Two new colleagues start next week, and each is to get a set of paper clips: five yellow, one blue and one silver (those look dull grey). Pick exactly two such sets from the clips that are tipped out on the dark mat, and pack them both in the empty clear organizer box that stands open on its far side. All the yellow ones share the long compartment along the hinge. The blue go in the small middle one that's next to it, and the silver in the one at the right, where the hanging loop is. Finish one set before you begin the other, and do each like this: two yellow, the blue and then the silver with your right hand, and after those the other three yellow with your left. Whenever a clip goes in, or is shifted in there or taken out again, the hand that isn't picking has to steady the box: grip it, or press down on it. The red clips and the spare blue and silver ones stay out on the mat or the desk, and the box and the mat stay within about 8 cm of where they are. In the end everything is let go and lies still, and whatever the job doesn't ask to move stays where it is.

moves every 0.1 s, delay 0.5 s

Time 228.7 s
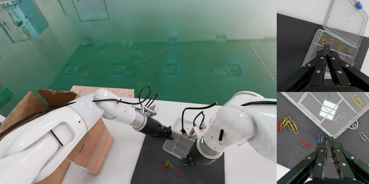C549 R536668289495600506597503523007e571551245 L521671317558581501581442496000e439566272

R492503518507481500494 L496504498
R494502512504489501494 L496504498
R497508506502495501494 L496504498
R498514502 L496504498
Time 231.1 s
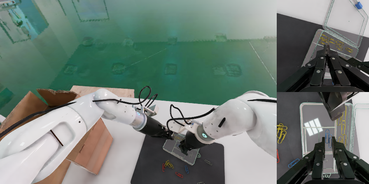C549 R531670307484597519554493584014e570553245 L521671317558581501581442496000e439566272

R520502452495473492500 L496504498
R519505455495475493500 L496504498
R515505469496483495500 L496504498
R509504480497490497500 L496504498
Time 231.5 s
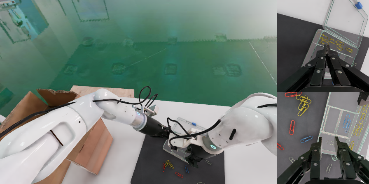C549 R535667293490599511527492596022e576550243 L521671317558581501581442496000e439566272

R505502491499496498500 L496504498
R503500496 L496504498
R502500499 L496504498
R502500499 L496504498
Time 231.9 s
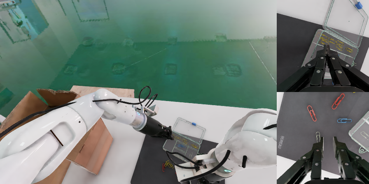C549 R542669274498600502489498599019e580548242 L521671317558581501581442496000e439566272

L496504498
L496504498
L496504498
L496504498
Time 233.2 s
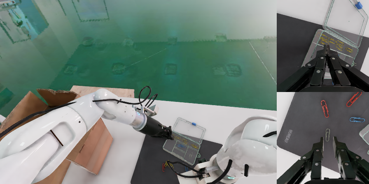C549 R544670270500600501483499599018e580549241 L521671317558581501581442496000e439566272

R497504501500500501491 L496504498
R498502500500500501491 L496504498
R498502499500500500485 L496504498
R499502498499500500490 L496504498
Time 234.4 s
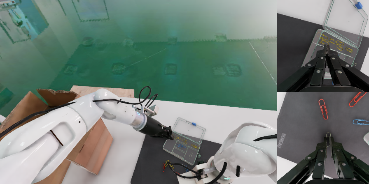C549 R544676271500600501483499599007e579553240 L521671317558581501581442496000e439566272

R499499497 L496504498
R499497497 L496504498
R498491498 L496504498
R498486501 L496504498
R499483501 L496504498
R499481501 L496504498
R499488501 L496504498
R498496501 L496504498
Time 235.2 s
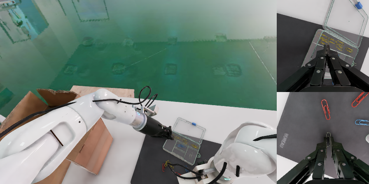C549 R544676270501600500483500599007e579553240 L521671317558581501581442496000e439566272

L496504498
L496504498
L496504498
L496504498
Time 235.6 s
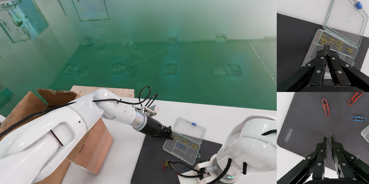C549 R544669270501600500483500599007e580550241 L521671317558581501581442496000e439566272

L496504498
L496504498
L496504498
R499499506501495501494 L496504498
R498498512502489501494 L496504498
R497498525503480501494 L496504498
R495499534503473501494 L496504498
R493499538504471501494 L496504498
R493499537505470501494 L496504498
R494500535505472500494 L496504498
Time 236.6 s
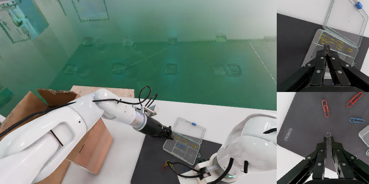C549 R544669271500600500477500597007e580549241 L521671317558581501581442496000e439566272

R494501533504474500494 L496504498
R494501524503482500494 L496504498
R496502516502490501494 L496504498
R498508508501495501494 L496504498
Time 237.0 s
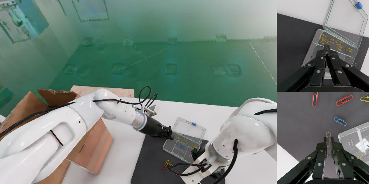C549 R543669284498600504441495580007e576548244 L521671317558581501581442496000e439566272

R499514503 L496504498
R498513500 L496504498
R500508502 L496504498
R501504502500500499514 L496504498
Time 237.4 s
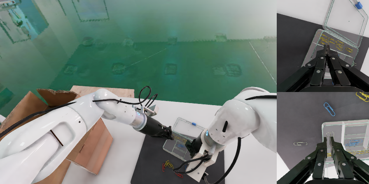C549 R542669295496600508418492557007e571549247 L521671317558581501581442496000e439566272

R501502501500500499506 L496504498
L496504498
R502501501 L496504498
L496504498
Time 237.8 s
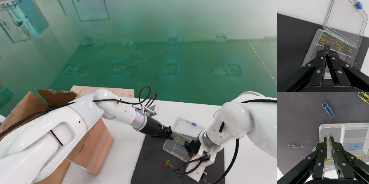C549 R541673296494599508417491555007e569551246 L521671317558581501581442496000e439566272

L496504498
L496504498
L496504498
L496504498
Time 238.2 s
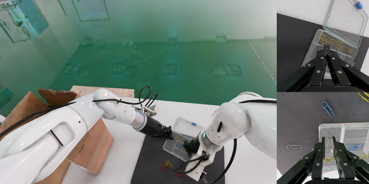C549 R541674296495600508417491555013e568551247 L521671317558581501581442496000e439566272

L496504498
R500491500 L496504498
R500482500 L496504498
R503480505503500506488 L496504498
R504484509506500512488 L496504498
R511493515510501521494 L496499498
R509499519513500528500 L496493498
R514503514509503522500 L494490490504505506518
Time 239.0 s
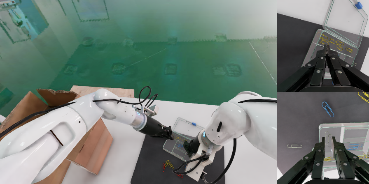C549 R541672296495600508417492555013e570551246 L521671317558581501581442496000e439566272

R507500512506504516500 L494487484508509509518
R500502507503503509500 L490490468514519517515
R500508501500502503500 L481496457517525525500
R498507500 L485498452516529526500
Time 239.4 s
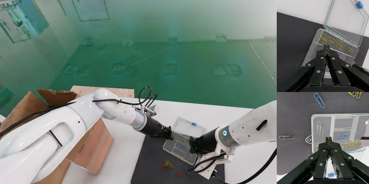C549 R542668300474595518419468549000e583552238 L520671317557582501582443496000e438566272

R497504501 L487500457513528525500
R498502501 L493501468508520518500e544488505
R499502500 L499501479505513511500
R500502499 L500500492502506505500
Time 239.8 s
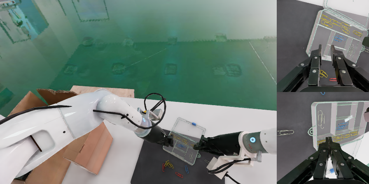C549 R546670304458587527427451547000e588560230 L515669306541591503589461476017e433562274

R500502499 L503499496
R500502499 L502498501
R500502499 L502498500
R500502498 L502498500
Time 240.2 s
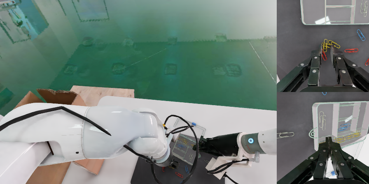C549 R545671304458587527428450548000e587561230 L509669291513599509583494444017e446556277

R500502498 L502498500
R500502498 L502499500
R500502498
R500502498
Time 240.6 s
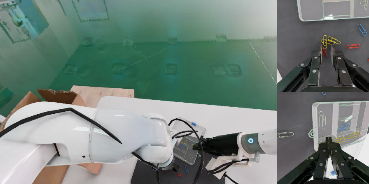C549 R545672304458587527428450548000e587561230 L509670289510599510581497441017e450555277

R500502498
R500502498
R500502498 L498504500
R500502498 L496509500501499501500
R500502498 L495514499
R500502498 L497516498
R500502498 L499512499
R500502498 L499507499
R500502498 L500503499500501501492
R500502498 L499502499500501501492
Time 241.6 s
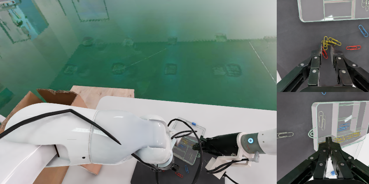C549 R545672304458586527428450548000e587561230 L509671290510599510582498442017e450556276

R500502498 L499502499500500501485
R500502498 L498502499500500501490
R500502498 L499502499
R500502498
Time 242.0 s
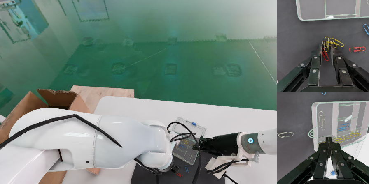C549 R545672304458586527428450548000e587561230 L509675290510599511582498442016e450558275

R500502498
R500502498
R500502498
R500502498
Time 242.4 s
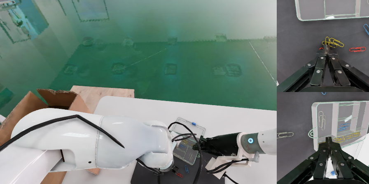C549 R545672304458586527428450548000e587561230 L509675289509599511581498442000e451559275

R500502498
R500502498
R500502498
R500502498 L500499500500500500518
R500502498 L500499500500500500518
R500502498 L500499500500500500515
R500502498
R500502498
R500502498
R500502498
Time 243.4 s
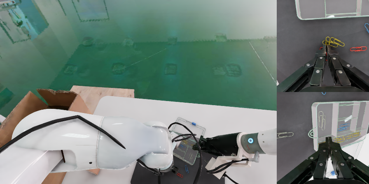C549 R545672304458586527428450548000e587561230 L508676289509599511581499442008e451559275

R500502498
R500502498
R500502498
R500502498
R500502498
R500502498 L500501500
R500502498 L501502500
R500502498 L500502500
R500502498 L499502500
R500502498 L499502500
R500502498 L499503500
R500502498 L500500500
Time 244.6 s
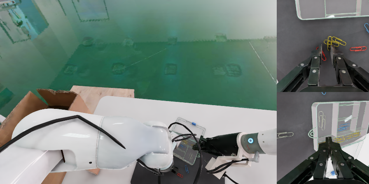C549 R545672304458586527428450548000e587561230 L509675289509599511581499442017e451559275

R500502498
R500502498
R500502498
R500502498
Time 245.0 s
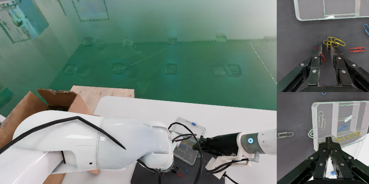C549 R545672304458586527428450548000e587561230 L509676289509599511581498442017e451560275

R500502498 L500499500
R500502498 L501498500
R500502498 L504498499500501499500
R500502498 L507499498501502498500
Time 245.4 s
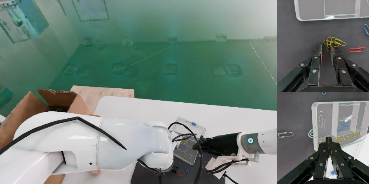C549 R545672304458586527428450548000e587561230 L509676289509599511582498442017e451560274

R500502498 L505501499
R500502498 L501502500
R500502498 L499502501
R500502498 L499502501
R500502498 L499502501
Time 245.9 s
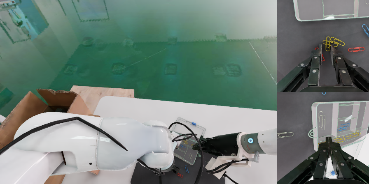C549 R545672304458586527428450548000e587561230 L510675289510599511581498441017e451561274

R500502498
R500502498 L499501501
R500502498 L500502501
R500502498
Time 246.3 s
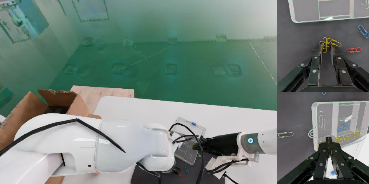C549 R545672304458586527428450548000e587561230 L511675289511599511580497441017e450561274

R500502498
R500502498 L500501500
R500502498 L500501500
R500502498 L500500500
R500502498
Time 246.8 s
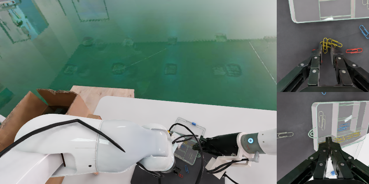C549 R545672304458586527428450548000e587561230 L511676289511599511580497441017e450561274

R500502498 L500499500
R500502498 L500498500
R500502498 L499497499
R500502498 L499498499
R500502498
R500502498
R500502498
R500502498 L499500501500500500492
R500502498 L500500501500500500492
R500502498 L500500501500500500485
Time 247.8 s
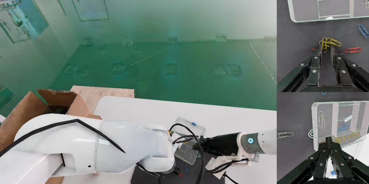C549 R545672304458586527428450548000e587561230 L511676288511599511580497440017e450561274

R500502498 L500500500500500500490
R500502498 L501500500500500500495
R500502498 L501500500500500500495
R500502498 L500500500500500500495
R500502498
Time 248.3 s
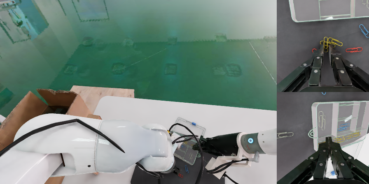C549 R545672304458586527428450548000e587561230 L510676289511599511580498441009e450561274

R500502498
R500502498
R500502498
R500502498
R500502498
R500502498
R500502498 L500495500
R500502498 L500489500
R500502498 L500482501
R500502498 L500479501
R500502498 L500486501
R500502498 L499495501
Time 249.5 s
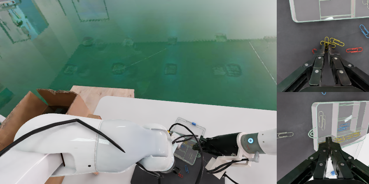C549 R545672304458586527428450548000e587561230 L511675289511599511580498440007e450561274

R500502498
R500502498
R500502498
R500502498
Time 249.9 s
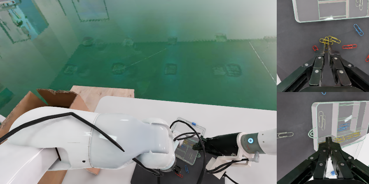C549 R545672304458586527428450548000e587561230 L511669289511599511580498440007e450558276

R500502498
R500502498
R500502498 L502499505501506500495
R500502498 L503497510502512500495
R500502498 L506498521505523500495
R500502498 L507500528506532500495
R500502498 L508500532507534500495
R500502498 L508500532508534500495
R500502498 L509500531509534500495
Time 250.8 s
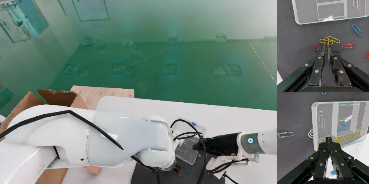C549 R545672304458586527428450548000e587561230 L511668290512599511576498435007e449556276

R500502498 L508500532510534500495
R500502498 L508501532511534500495
R500502498 L508502531511533501495
R500502498 L508502529511530501495
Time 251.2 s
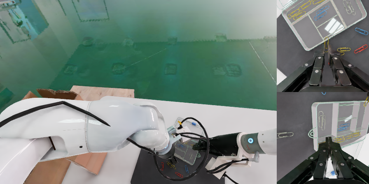C549 R545672304458586527428450548000e587561230 L515668301518598513538506408007e447553278

R500502498 L509502526510528501495e503508497
R500502498 L507503517507520500495
R500502498 L505503509504511500495
R500502498 L503509503502505500495
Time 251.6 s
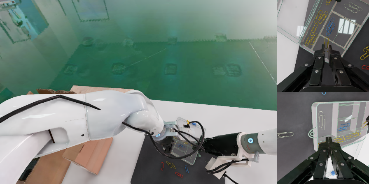C549 R545672304458586527428450548000e587561230 L519668314525595517487521403007e445552278

R500502498 L503514501
R500502498 L502514498
R500502498 L502509499
R500502498 L502504500500500500514
